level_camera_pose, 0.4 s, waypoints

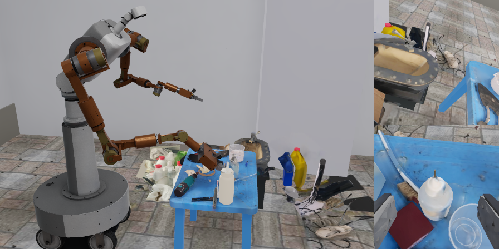R 182 816 1582, 76 65 -3, -3 -1 -100, 50. L 88 644 2233, 92 37 -10, 1 -27 -96, 84. Camera 910, 0 34 94, 100 0 0
R545704645576565497497499400050 L522661808592537490501473404084

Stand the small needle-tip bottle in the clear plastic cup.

R553712646576565497496499400050 L522661808592537490500472404084
